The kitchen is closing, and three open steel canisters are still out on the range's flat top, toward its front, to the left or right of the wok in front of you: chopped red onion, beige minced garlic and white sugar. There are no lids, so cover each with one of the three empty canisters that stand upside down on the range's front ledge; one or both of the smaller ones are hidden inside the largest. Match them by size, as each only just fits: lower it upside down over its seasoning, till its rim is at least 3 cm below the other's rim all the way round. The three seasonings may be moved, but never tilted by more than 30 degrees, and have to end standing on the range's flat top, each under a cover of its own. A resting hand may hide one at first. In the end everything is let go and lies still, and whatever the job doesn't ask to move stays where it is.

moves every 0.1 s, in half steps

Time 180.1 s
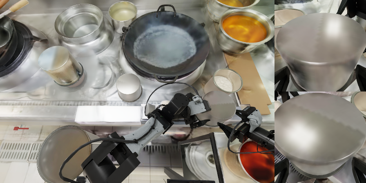C565 R592647285453555569582498558095 L571648293593532518519499402098

R494500502500500506500
hold
hold
hold
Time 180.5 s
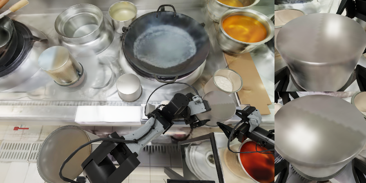C565 R591647286452554569582499558095 L571647293593532518519499402098

hold
R500500498500500498482 L500500500500500502480
R502500498500500498482 L500500500500500500480
R500500498500500500488 L502500496498500500487
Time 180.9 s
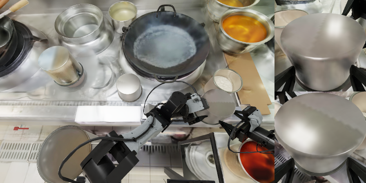C565 R592647286453554570582498557079 L569647296593532519520500402080

R494500498 L507504488
R496500498 L507504488
R496500498 L507504488
R496500498 L507504490
R496500498 L507504490
R496500498 L507502490
R496500498 L507502490
R496500498 L507502488
R496500498 L507502488
R496500498 L507502488
R496500498 L507502488
R496500498 L507502488
R496500498 L507502488
R496500498 L507502488
R496500498 L507502488
R496500498 L507502488
R496500498 L507502488
R488498501498498504500 L513500477498506500500
R482496501500496506500 L520496467498510498500
R476494503500494508500 L526490461500512496500
R470492504501494512500 L531484452500516494500
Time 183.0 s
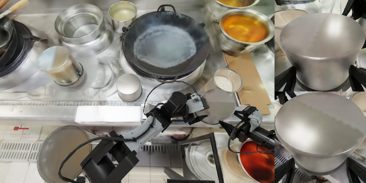C565 R592647286453554570582498557078 L569647296593532519520499402078

R466486504503494514500 L535476448502518492500
R460482504505494516500 L539466444503520490500
R460472504507494518500 L537456440503522488500
R460460504511494517500 L537444436505524484500
